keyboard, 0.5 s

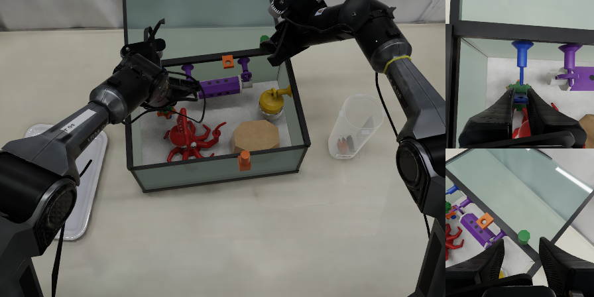R 93 650 527, -54 73 42, 61 0 79, 44. L -136 726 438, -3 92 39, 99 -3 14, 15. Camera 852, -1 92 40, 100 1 0

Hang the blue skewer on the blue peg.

L> x15
